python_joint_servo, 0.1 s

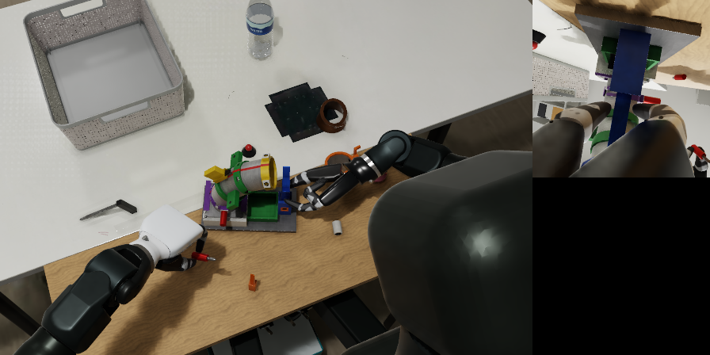R joints -54 -37 64 30 -138 25 -63, 462 -50 80, 42 82 -39, -91 39 -18, 20, tips -21 55 216, -14 92 210, -21 60 145, -42 70 137, -64 81 133. L joints -56 64 -58 -23 14 -2 -32, 375 163 148, -24 -34 -91, 74 -67 5, 12, tips 25 101 183, 18 136 181, 26 99 132, 45 106 120, 66 117 112. Camera -4 184 1107, 44 -18 -88, -38 -93 0
right.servo_j([-0.938, -0.639, 1.115, 0.520, -2.402, 0.437, -1.098])
right.gripper.move(0.020)
right.move_thumb(-0.021, 0.055, 0.216)
right.move_index(-0.014, 0.092, 0.210)
right.move_middle(-0.021, 0.060, 0.145)
right.move_ring(-0.042, 0.070, 0.137)
right.move_little(-0.064, 0.081, 0.133)
left.servo_j([-0.980, 1.116, -1.015, -0.393, 0.245, -0.030, -0.553])
left.gripper.move(0.012)
left.move_thumb(0.025, 0.101, 0.183)
left.move_index(0.018, 0.136, 0.181)
left.move_middle(0.026, 0.099, 0.132)
left.move_ring(0.045, 0.106, 0.120)
left.move_little(0.066, 0.117, 0.112)

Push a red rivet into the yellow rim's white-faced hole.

right.gripper.move(0.028)
right.move_index(-0.014, 0.091, 0.210)
left.servo_j([-1.042, 1.049, -1.002, -0.394, 0.199, -0.007, -0.585])
left.gripper.move(0.000)
